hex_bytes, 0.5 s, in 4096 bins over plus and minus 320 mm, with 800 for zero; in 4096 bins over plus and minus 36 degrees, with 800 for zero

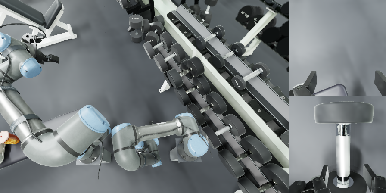R -43 1426 176, 0 100 -1, 97 -1 -26, 57. L -567 654 580, 0 89 46, 100 -2 5, 87. Camera 1574, 0 88 47, 100 0 0

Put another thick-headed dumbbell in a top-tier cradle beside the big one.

7EE8018A480481F8325B2800800800800800800004
